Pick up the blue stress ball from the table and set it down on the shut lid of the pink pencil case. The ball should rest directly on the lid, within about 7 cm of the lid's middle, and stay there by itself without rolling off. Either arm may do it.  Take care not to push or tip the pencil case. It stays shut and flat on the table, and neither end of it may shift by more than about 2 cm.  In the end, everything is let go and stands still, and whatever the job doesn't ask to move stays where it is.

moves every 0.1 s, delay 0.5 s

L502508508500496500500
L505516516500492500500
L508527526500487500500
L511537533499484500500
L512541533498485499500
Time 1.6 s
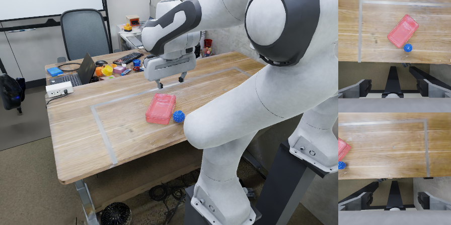C537 R611608503500600501590500543079e662523398 L498611443503600499588498548078e550523342

L512545534498484498500
L511545534498483498500
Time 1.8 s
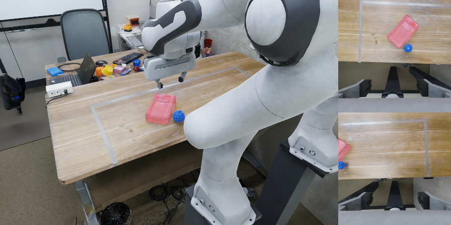C537 R611608503500600501590500543079e662523398 L498611444502600500587498550078e549522343

L511544536498482498500
L508534530498486498500
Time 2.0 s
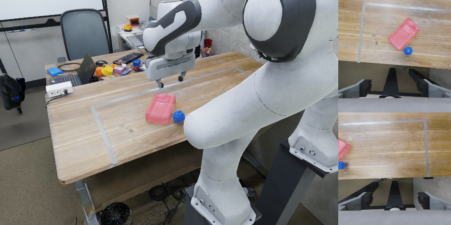C537 R611608503500600501590500543079e662523398 L499614448501600501583499556078e548521347

L508534530499486497500
L507536531499484498500
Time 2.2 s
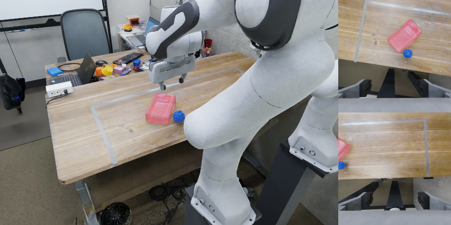C537 R611608503500600501590500543079e662523398 L501620452500600501579499562078e546519353

L508541533499482498500
L507535527499486498500
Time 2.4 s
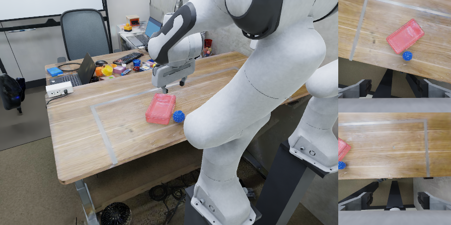C537 R611608503500600501590500543079e662523398 L502625456499600501573500568078e544517359

L506539526499486498500
L504541526499485499500
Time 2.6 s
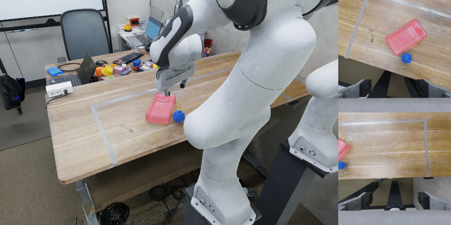C537 R611608503500600501590500543079e662523398 L503629459499600500570500571078e542517364

L504545527499483499500
L502538522498487499500
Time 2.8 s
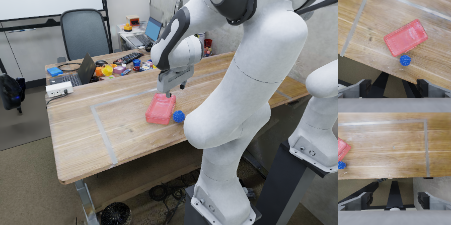C537 R611608503500600501590500543079e662523398 L505634464499600501563499578078e539516372

L501538520498488499500
L499536517498489500500
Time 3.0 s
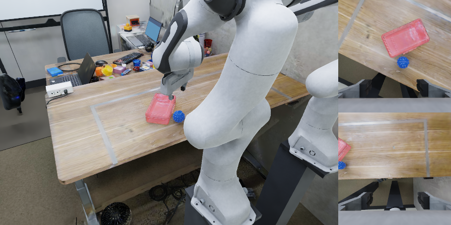C537 R611608503500600501590500543079e662523398 L506638466500600501559499581078e537516376

L499533514499490501500
L500530512499491500500
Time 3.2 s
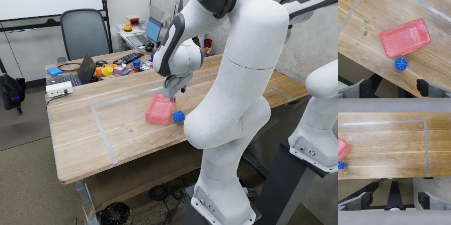C537 R611608503500600501590500543079e662523398 L508643470500600502551498586078e533517384

L500526510499493500500
L500522508499494500500
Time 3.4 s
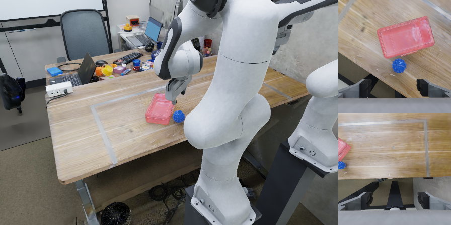C537 R611608503500600501590500543079e662523398 L508647472501600501547499588078e531518388

L499519507499495500500
L499518505499495500500
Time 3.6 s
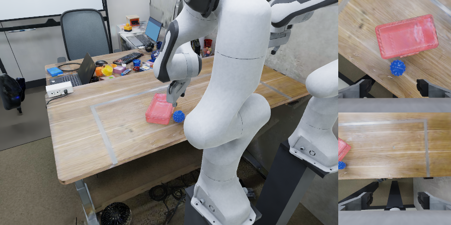C537 R611608503500600501590500543079e662523398 L508652474500600501541499591078e528520394

L499517505499495500500
L498518504500496501500
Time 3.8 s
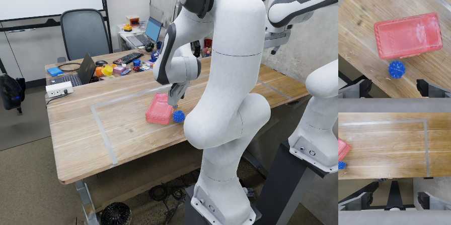C537 R611608503500600501590500543079e662523398 L509655475500600501538499592078e527521397

L499518504500496501500
L499516504499497501500
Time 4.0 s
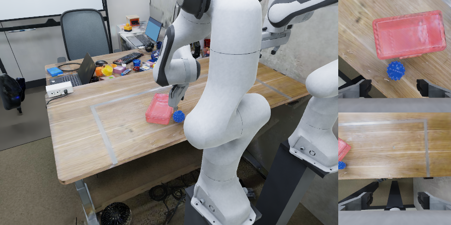C537 R611608503500600501590500543079e662523398 L509657476500600501536499593078e526522399

L500513503
L500510504
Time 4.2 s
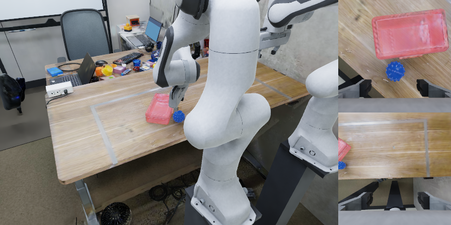C537 R611608503500600501590500543079e662523398 L509659476501600500534499594078e525522401

L500508504
L500507503
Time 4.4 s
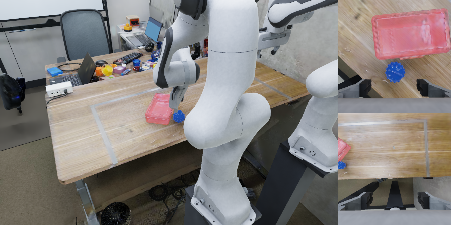C537 R611608503500600501590500543079e662523398 L509660476500600501532499595078e524523402

L500507503
L500507502
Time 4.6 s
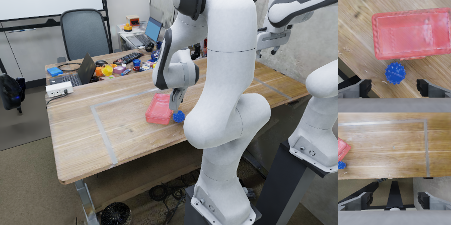C537 R611608503500600501590500543079e662523398 L509661476500600501531499595078e524523403

L500506502
L500504501
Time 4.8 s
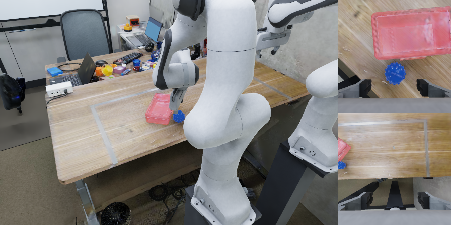C537 R611608503500600501590500543079e662523398 L509662477500600500531500595078e524524404

hold
hold
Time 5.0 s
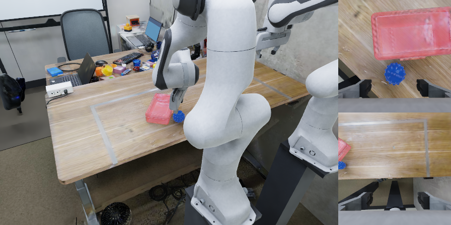C537 R611608503500600501590500543079e662523398 L509662477500600500530500595078e524524404

L500498500
L500497500
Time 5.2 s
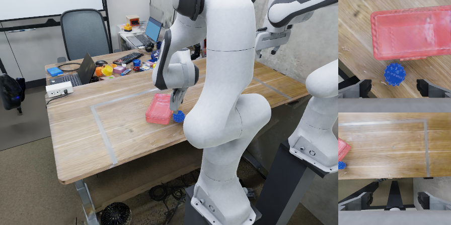C537 R611608503500600501590500543079e662523398 L509663477500600500530500595078e523524405

L500498499
L500498499
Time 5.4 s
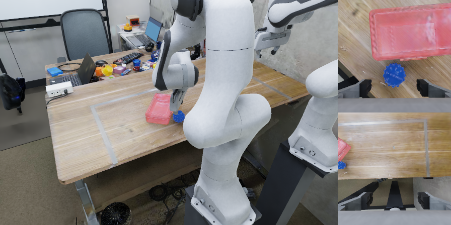C537 R611608503500600501590500543079e662523398 L509664477500600499530501595078e523525406

L500498499
L500498499
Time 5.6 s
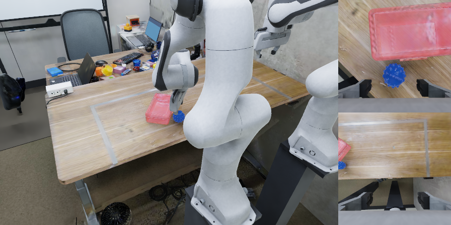C537 R611608503500600501590500543079e662523398 L509664478500600500530500595078e523525406

L500498499
L500498499
L500498499
L500498499
L500498499
L500498499
L500498499
L500498499
L500510498
L500520498
L500526498
L501532498
L502534498
L502532499
L502528500
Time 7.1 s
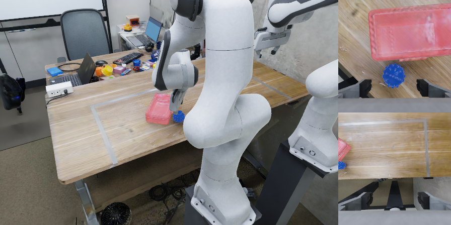C537 R611608503500600501590500543079e662523398 L508664478499600500530500595078e523525406

L501523502
L500521503
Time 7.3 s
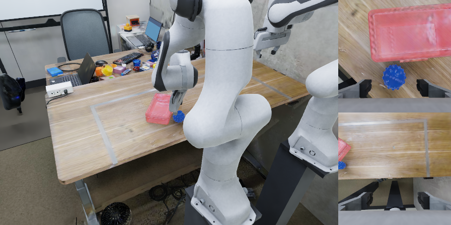C537 R611608503500600501590500543079e662523398 L508666477499600500530500595078e522526407

L500520504
L500521505
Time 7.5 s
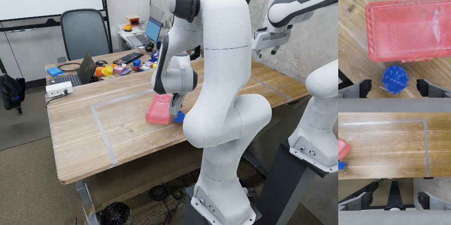C537 R611608503500600501590500543079e662523398 L508669477499600500530500595078e521527410

L500519505
L500517505
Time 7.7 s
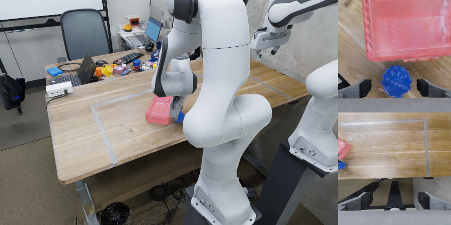C537 R611608503500600501590500543079e662523398 L509672476499600500530500595078e521529412

L499516505
L499514505
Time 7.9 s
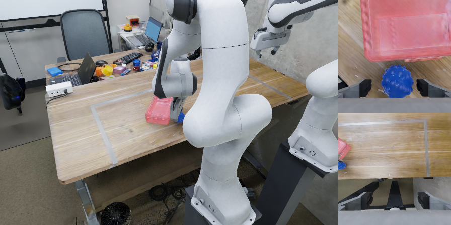C537 R611608503500600501590500543079e662523398 L509673476499600500530500595078e520529413

L499512504
L500509504
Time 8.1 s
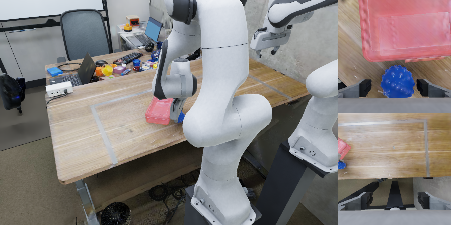C537 R611608503500600501590500543079e662523398 L509674476499600500530500595078e520530414

L500507503
L500506503500500499495
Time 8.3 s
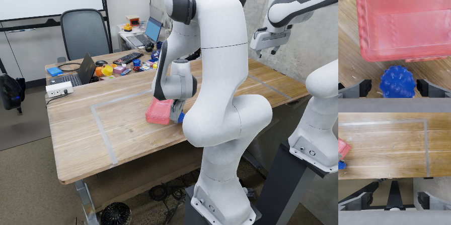C537 R611608503500600501590500543079e662523398 L509675476499600500530500595078e520530415

L500504502500500499495
L500503501500500500491
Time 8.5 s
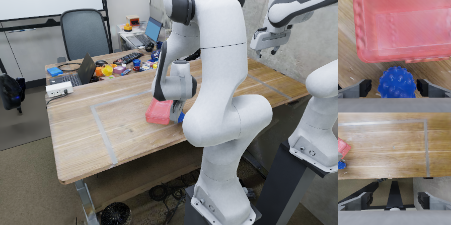C537 R611608503500600501590500543079e662523398 L509677476499600500530500595078e519531416

L500501500500500500491
L500499499500500500495
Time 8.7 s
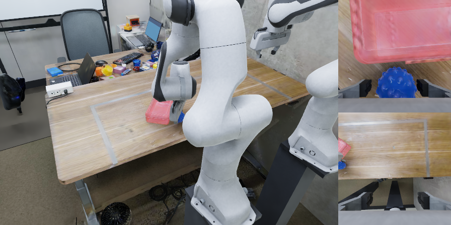C537 R611608503500600501590500543079e662523398 L509677476500600500530500595078e519532417

L500498499500500500491
L500499499500500500491
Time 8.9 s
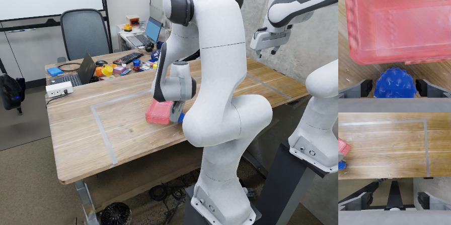C537 R611608503500600501590500543079e662523398 L509678477500600500530500595073e519532418

L500498499500500500491
L500498499500500500491
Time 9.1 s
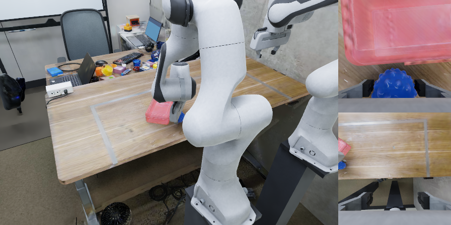C537 R611608503500600501590500543079e662523398 L509679477500600500530500595065e519533418

L500498499500500500495
L500499499500500500491
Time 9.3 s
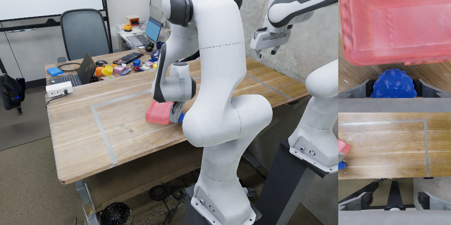C537 R611608503500600501590500543079e662523398 L509679477500600500530500595060e519533418

L500499499500500500495
L500499499500500500495
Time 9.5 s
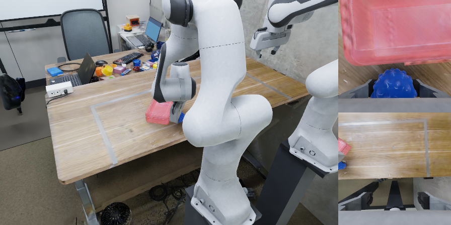C537 R611608503500600501590500543079e662523398 L509679477500600500530500595054e519533418

L500499499500500500495
L500499499500500500506
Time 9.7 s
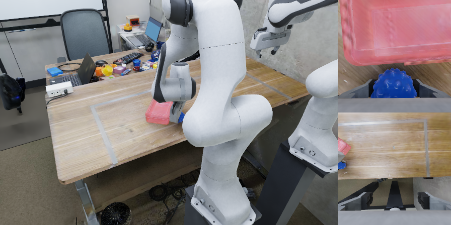C537 R611608503500600501590500543079e662523398 L509679477500600500530500595054e519533418

hold
hold
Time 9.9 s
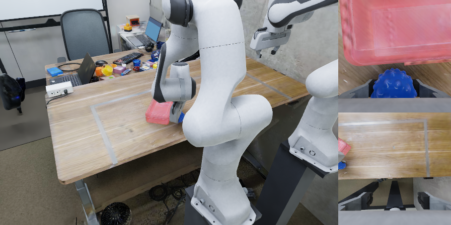C537 R611608503500600501590500543079e662523398 L509679477500600500530500595054e519533418

hold
hold
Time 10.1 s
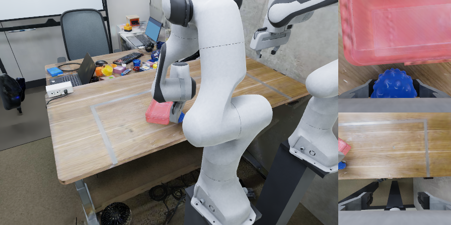C537 R611608503500600501590500543079e662523398 L509679477500600500530500595054e519533418

hold
hold
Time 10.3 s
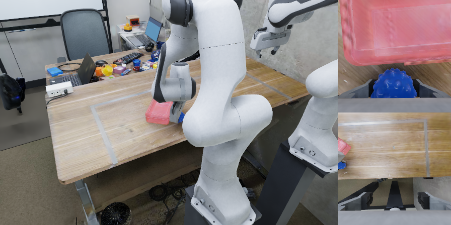C537 R611608503500600501590500543079e662523398 L509679477500600500530500595054e519533418

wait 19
L499489500
L499478500
L498461501
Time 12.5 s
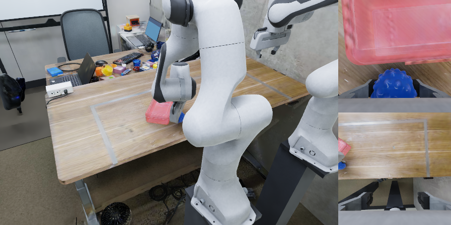C537 R611608503500600501590500543079e662523398 L509678477500600500530500595054e519533418

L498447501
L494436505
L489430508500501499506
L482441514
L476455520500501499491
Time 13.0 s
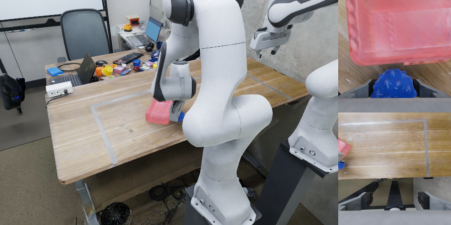C537 R611608503500600501590500543079e662523398 L508676478499600500530500595054e519531416

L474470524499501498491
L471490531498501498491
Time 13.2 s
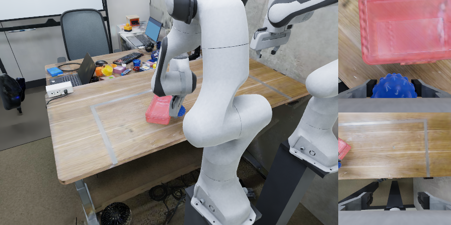C537 R611608503500600501590500543079e662523398 L507667479499600500529500596060e522527409

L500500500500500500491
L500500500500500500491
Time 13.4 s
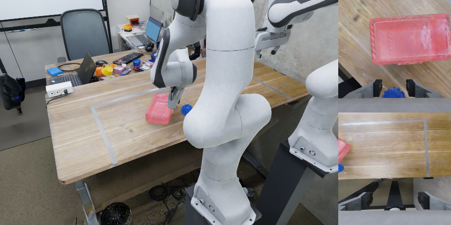C537 R611608503500600501590500543079e662523398 L505656480499600501529499596055e524523402

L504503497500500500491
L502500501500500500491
